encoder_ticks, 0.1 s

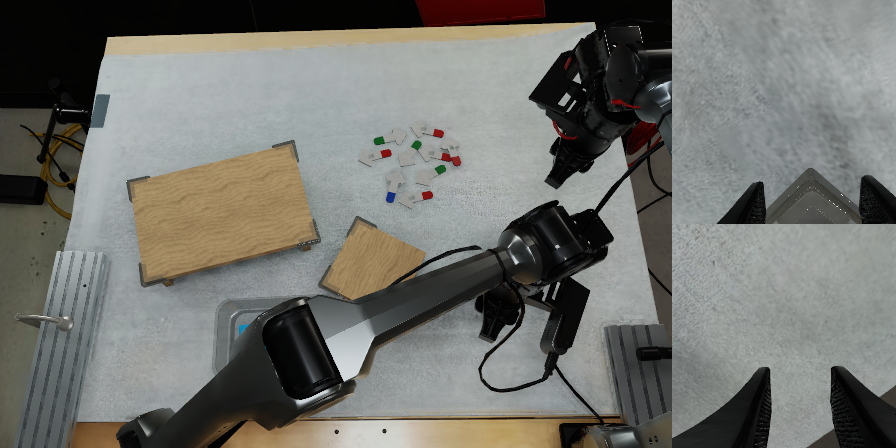R joints 3 101 -82 70 2 -63, 389 -266 123, 11 -5 -99, 78 -62 12, 29. L joints -64 132 -117 82 -1 42, 206 -161 52, -1 -1 -100, -90 44 0, 44. Camera 18 48 837, 36 2 -93, -1 -100 -2
2080,3199,1110,2843,2076,1332,29,1317,3549,715,2977,2041,2529,44

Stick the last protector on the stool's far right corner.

2080,3199,1110,2843,2076,1332,29,1320,3545,716,2977,2040,2526,0
